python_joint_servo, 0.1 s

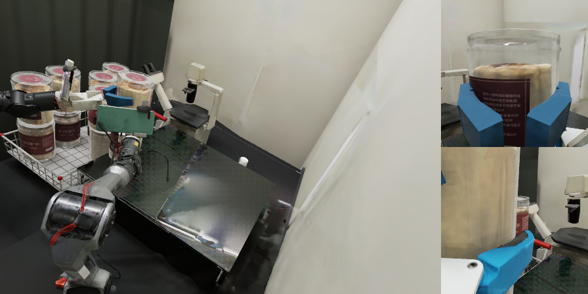R joints 25 74 -47 -27 -33 165, 410 -13 346, 76 65 5, 65 -76 -4, 107. L joints -28 71 -56 21 -25 117, 393 -2 424, 74 -63 24, -65 -76 2, 106. Camera -252 -529 800, 84 21 -51, 39 -87 29
right.servo_j([0.433, 1.297, -0.820, -0.466, -0.582, 2.887])
right.gripper.move(0.107)
left.servo_j([-0.497, 1.248, -0.975, 0.361, -0.436, 2.044])
left.gripper.move(0.106)

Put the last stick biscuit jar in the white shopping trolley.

right.servo_j([0.436, 1.274, -0.861, -0.470, -0.589, 2.883])
right.gripper.move(0.085)
left.servo_j([-0.497, 1.216, -0.992, 0.382, -0.446, 2.030])
left.gripper.move(0.085)
